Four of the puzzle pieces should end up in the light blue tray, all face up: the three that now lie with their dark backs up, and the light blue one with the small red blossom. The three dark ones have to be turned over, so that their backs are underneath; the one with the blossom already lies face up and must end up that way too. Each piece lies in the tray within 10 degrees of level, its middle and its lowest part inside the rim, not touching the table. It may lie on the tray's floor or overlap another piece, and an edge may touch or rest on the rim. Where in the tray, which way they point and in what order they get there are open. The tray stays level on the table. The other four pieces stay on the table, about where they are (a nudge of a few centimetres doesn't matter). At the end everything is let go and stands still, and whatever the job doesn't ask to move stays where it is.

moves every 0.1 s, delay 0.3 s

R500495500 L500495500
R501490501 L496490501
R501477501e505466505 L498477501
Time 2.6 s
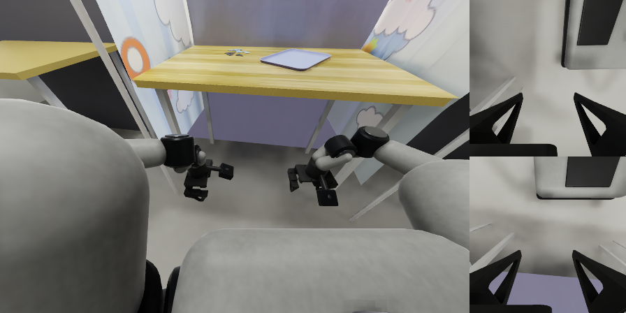C546 R559617317499600497400499500090e619557258 L470616318501600499498499400089e414528266

R501465503e505452506 L497466501
R502458505 L496460504e505466487
R503461504 L495461502e507465485
R502472502 L495470506
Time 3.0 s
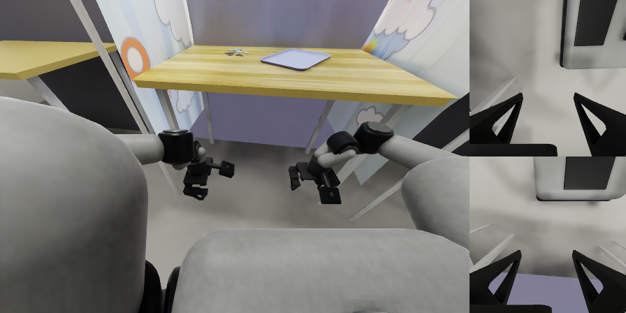C546 R559610316498600496400498500090e620550259 L471608318501600499497499400089e414524264

R502482502e498474500 L495480507
R501491502e498482500 L497492502
R502494505 L497498501
R504498506 L497498501
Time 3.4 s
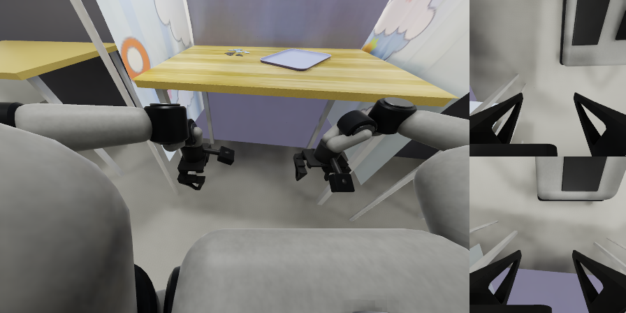C546 R559599316498600496400498499090e621538260 L470597318500600500497500400089e416515260

R503500503 L497498501e502494497
R502500503 L497499502
R502500503 L496499504
R501499503 L497499503
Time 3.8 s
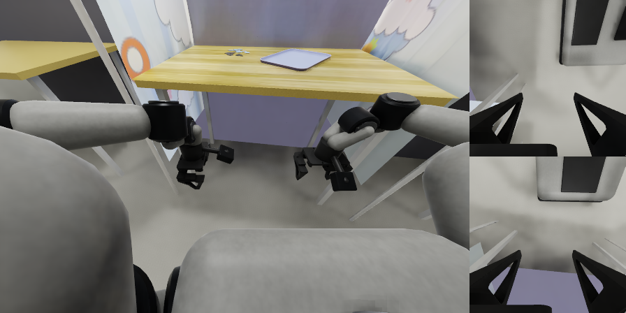C546 R559597316499600496400499499090e620535260 L471596317501600498497498400089e416514260

R501499502
hold
hold
R500493500e500493500 L500494499e500492500
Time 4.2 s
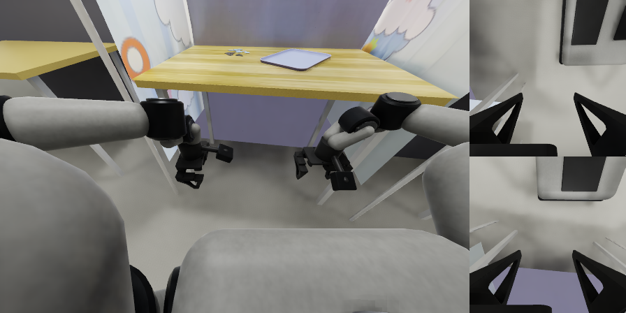C546 R559597317499600497400499500090e620535260 L470596318500600499498499400089e416513259

R500486500e500486500 L500486499e500485500
R500481501e500481500 L500481502e499481501
R499481500e501481501 L499481501e497480504
R499479498e501479501 L499480499e497477505
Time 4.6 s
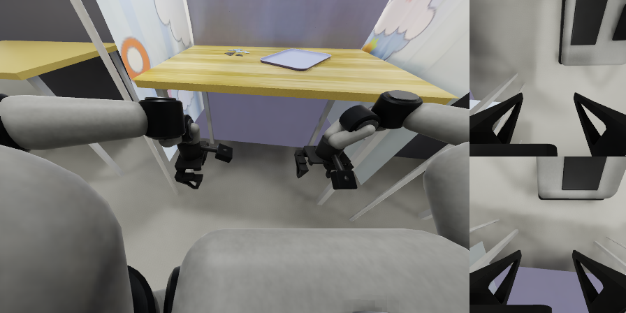C546 R560595317499600498400499500090e620533260 L469594318501600499498499400089e417511259

R499479498e501478501 L500477500e498475504
R498480498e501480501 L500477501e497476505
R498478498e501478501 L499478499e497476506
R498478498e501478501 L500477500e497475505
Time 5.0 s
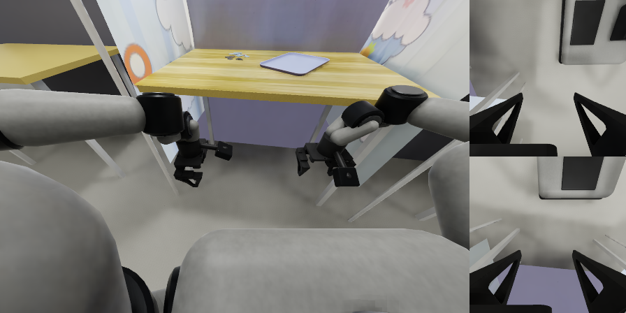C546 R561591323500600498400500500090e622528265 L471589323500600500498500400089e419507263

R498478499e501479501 L501478500e497476506
R499478499e501478501 L500479499e496475506
R499478498e501478501 L500477499e497475505
R498478498e501478501 L500476501e498475504
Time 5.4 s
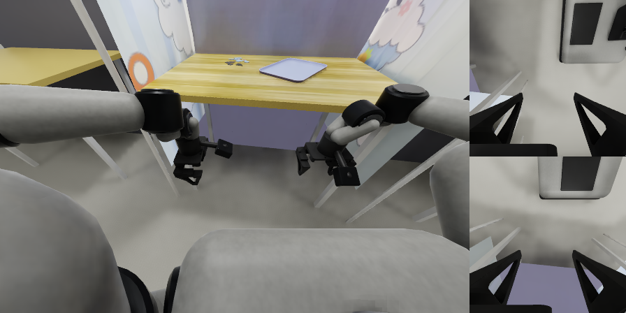C546 R561592321500600498400500500090e622530263 L471591321501600499499499400089e419508260

R498478499e501479501 L500478501e497477505
R498478498e501478501 L500479499e497476505
R498479497e501478501 L500477500e498475504
R498479499e501480501 L500477501e497476505
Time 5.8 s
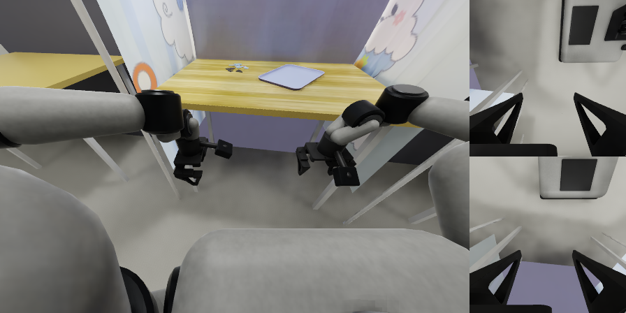C546 R561590320500600498400500501090e621528262 L470589320501600499498499400089e418506260

R498478498e501478501 L499478499e496475505
R499478498e501478501 L500477499e497475504
R498478499e501479501 L500478501e497476505
R498478498e501478501 L500479499e496475506
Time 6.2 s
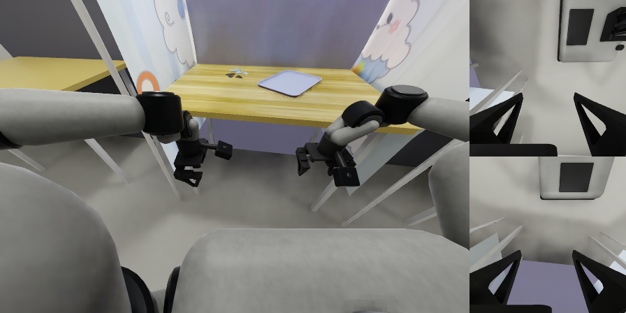C546 R561591322500600498400500500090e622529264 L471590322501600499499499400089e419508262

R498478498e501478501 L500477499e497475505
R498478498e501478501 L500476501e498475504
R498479499e501479501 L500478500e497477504
R498478498e501478501 L500479499e497476505
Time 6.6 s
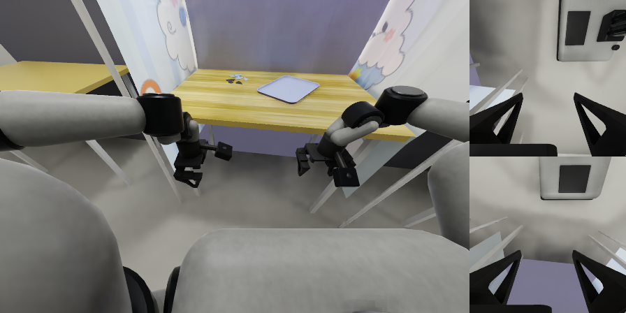C547 R567593318500600498400500500090e628531260 L477592318501600499498499400089e424510258

R498478498e501478501 L500477500e498475504
R498479498e501480501 L500477501e497476505
R498478498e501478501 L499478499e496476505
R498478497e501478501 L500477500e497475505
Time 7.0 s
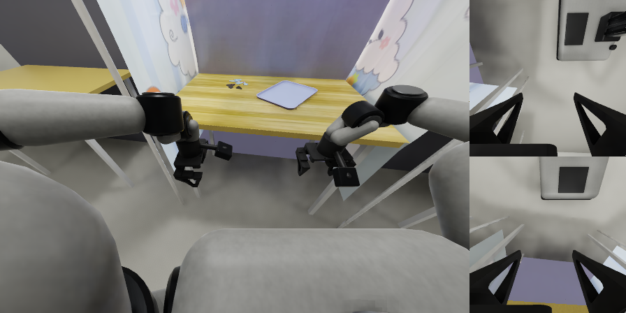C545 R562592322500600498400500500090e622529265 L471590322500600500499500400089e419508261

R498479499e501479501 L501478501e497476506
R499478498e501478501 L501478499e497475506
R499478498e501478501 L500477498e497475505
R498479499e501479501 L499478501e496476505
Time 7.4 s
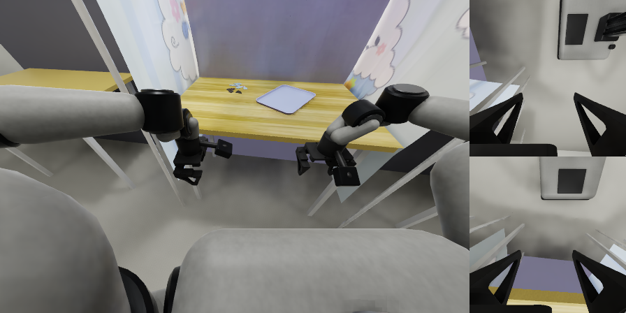C546 R559591319500600498400500501090e619529261 L468590321500600499498499400089e416508260

R498478498e502478501 L500479499e496475507
R498477498e501478501 L500476500e497474506
R498478498e501478501 L500476501e498475504
R499479499e501479501 L501478500e497476505
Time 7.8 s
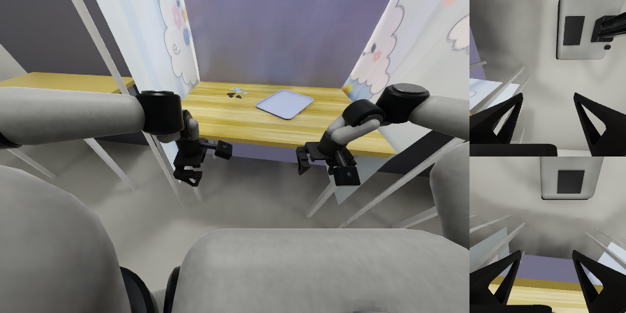C547 R561592319500600498400500501090e620529261 L470591319501600498498498400089e417509259

R498479498e501478501 L501479498e497476506
R498479497e501478501 L500477499e497475505
R498478499e501480501 L500478500e497476505
R498477499e502478501 L501478499e496475506
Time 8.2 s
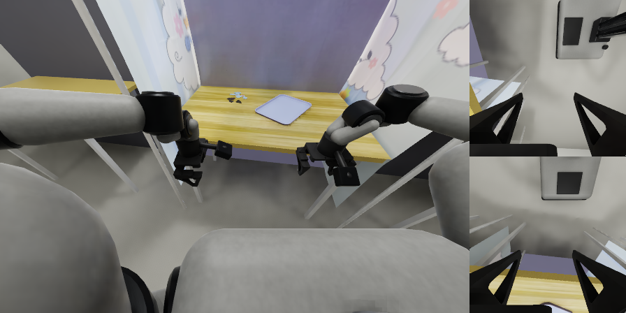C546 R562597319500600498400500500090e622534262 L471595319501600499499499400089e419513259

R499478498e501478501 L500477500e497475506
R499478498e501478501 L501476501e498475504
R498479499e501479501 L501478500e497477505
R498479498e501478501 L500479498e497476505
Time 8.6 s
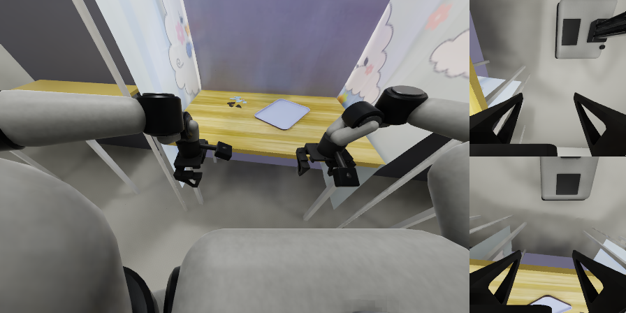C546 R564590319499600498400499501090e624527261 L473589320501600499498499400089e421506260

R499478498e501478501 L500477500e497475504
R498478499e501480501 L500477501e497476505
R498477498e501478501 L500478499e497475505
R499478497e501478501 L500477499e497475504
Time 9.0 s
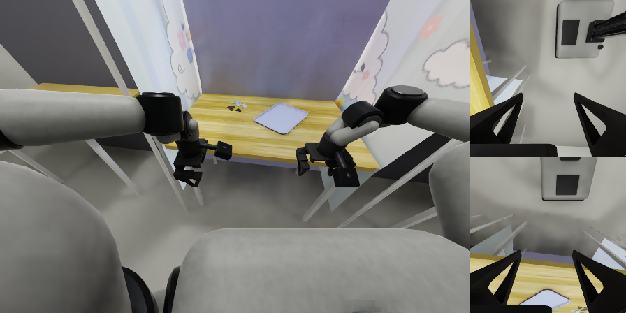C547 R562592318500600498400500500090e622529260 L471590318500600500499500400089e419508257

R498479498e501479501 L500477501e497476505
R499479498e501478501 L500479499e496475506
R499478498e501477501 L500476500e497475505
R498477498e501478501 L500476500e498475504
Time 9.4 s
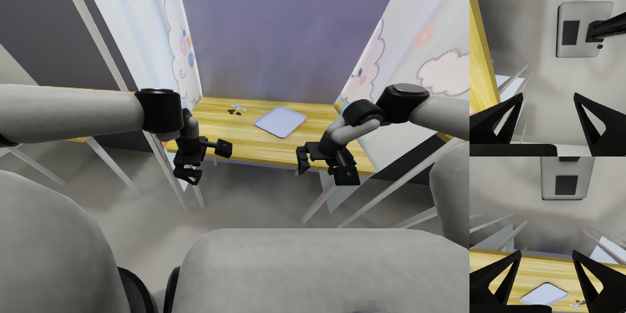C546 R563595318499600498400499501090e622532260 L472594319501600499498499400089e419511259

R498478499e501479501 L500478500e497477505
R498478498e501478501 L501478499e497476506
R499478498e501478501 L501477499e498475505
R498483499e501484501 L501482500e497481505
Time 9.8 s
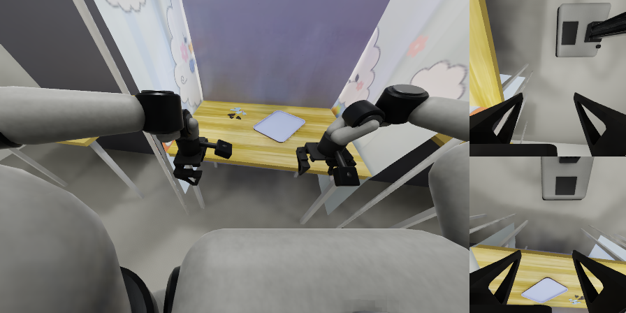C547 R563591318500600498400500501090e623528260 L472590319501600499498499400089e420507259

R498490498e501490501 L501491498e497487506
R498496498e501496501 L500496499e497493506
R498499498e502499501 L500499498e496495506
R498499498e502499501 Le496496506
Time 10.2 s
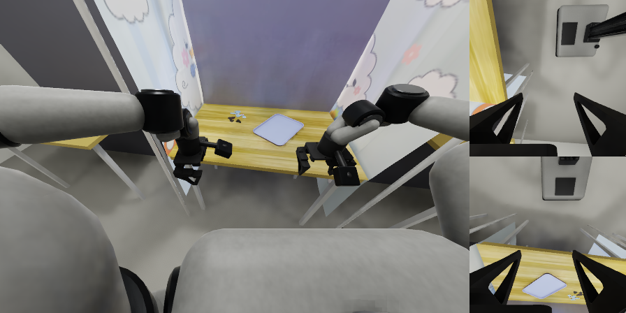C546 R561594319500600498400500500090e621532261 L470592319500600500499500400089e418510258

R499499498e502499501 Le496496506
R499499498 Le497496506
R499499498 Le497496506
Le496496506
Le496496506
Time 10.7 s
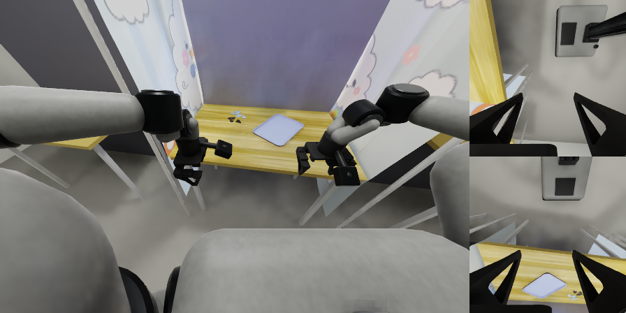C546 R560594319499600498400499500090e621532261 L470593319500600500499500400089e418511258

R499501504500501500500 L499501503500502500500
R499503509500502500500 L498503507500503500500
R499507521500506500488 L494508518500506500500
R498510530500509500488e493518518 L492513526500509500500
R496514540501511500480e488521525 L491518535500514501500e505507520
R495511550503512499486 L490521540500517501500e506510524
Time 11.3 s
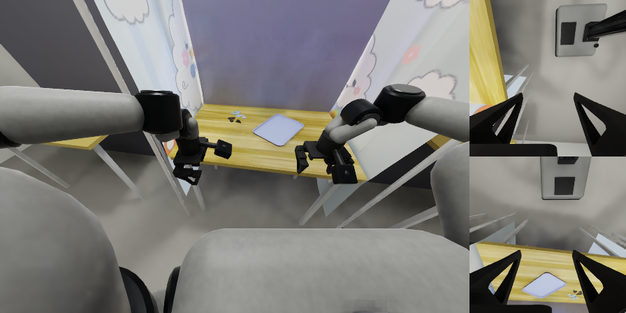C546 R560595323499600498400499504083e620536264 L469594322501600499494499400089e418512260

R494511555503513499478 L488523543500517500500
R493515552501513500485 L490522544500517500500
R493515552501513500479e475512532 L489525542500517500500
R493515551502513500486e474504532 L491525540500518500500
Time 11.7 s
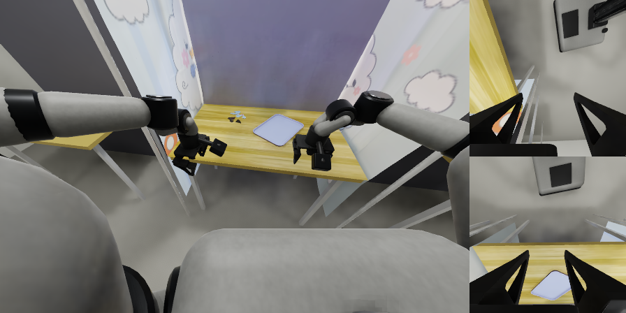C546 R559603340499600498402500522053e614546274 L464602338500600500471500404089e420516268

R493508546503510500484 L492522534499515500500
R493505539502509501491 L494519528499512500500
R494504526501506500493e484494517 L498513518500508500500
R497503516501504500500e489486512 L499508511500505500500
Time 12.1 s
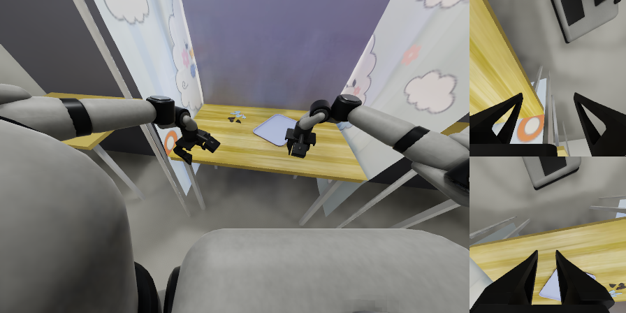C546 R558611359500600498408501539026e605552285 L459611355500600500450500414089e422525278

R499496510 L500503505
R501495507 L499500503
R500497503
R500499502
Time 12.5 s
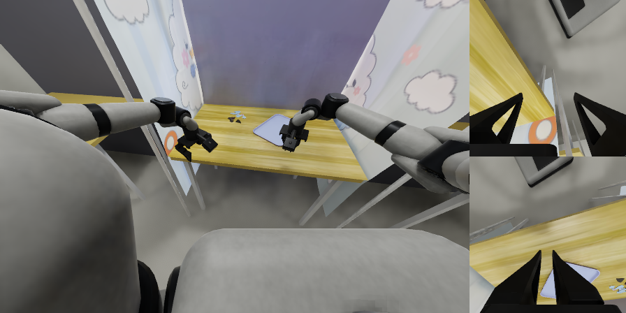C546 R557613366499600498410500545019e600552291 L458614361500600500442500418089e424529283

R501498502
R500498502
R500499502
hold
R500498501
hold
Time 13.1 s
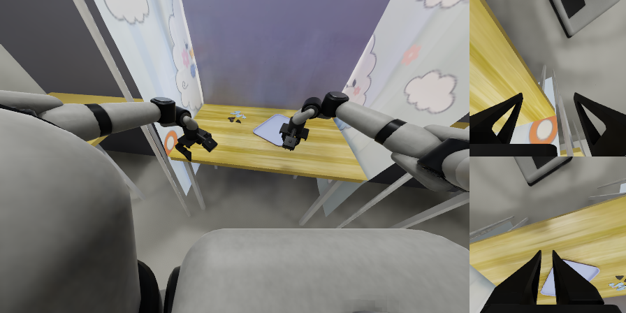C546 R556613366500600499411500545019e600552291 L458614361500600500442500418089e425530283

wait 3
B505500499
B510499499
B515499498
B518499497
B519498497
B519498497
